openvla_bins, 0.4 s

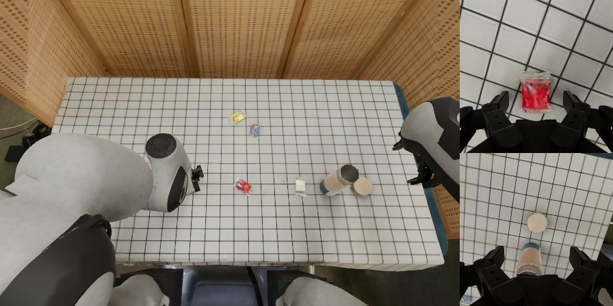R 453 30 647, 0 37 93, 17 92 -37, 85. L -153 105 863, 0 37 93, -94 32 -13, 71. Camera 859, 0 -37 -93

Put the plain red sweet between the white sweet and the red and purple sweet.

128 128 128 128 128 128 254 128 128 127 128 128 128 32
